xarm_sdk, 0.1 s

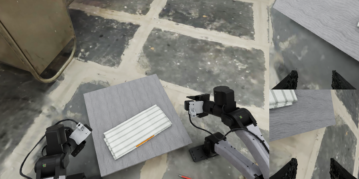R 209 -258 206, 71 36 -60, 69 -17 71, 43. L 194 282 179, 60 -23 -76, -72 -57 -40, 43. Camera -118 107 939, 53 -15 -83, -27 -96 0
right.set_servo_cartesian([209.5, -257.9, 206.2, 130.4, -21.6, 99.7])
right.set_gripper_position(387)
left.set_servo_cartesian([193.7, 282.5, 179.1, -152.3, -30.4, -66.8])
left.set_gripper_position(388)

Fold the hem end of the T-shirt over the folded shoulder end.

right.set_servo_cartesian([207.3, -257.8, 206.6, 130.7, -21.8, 99.9])
right.set_gripper_position(391)
left.set_servo_cartesian([205.5, 272.4, 204.1, -149.5, -36.3, -72.9])
left.set_gripper_position(394)
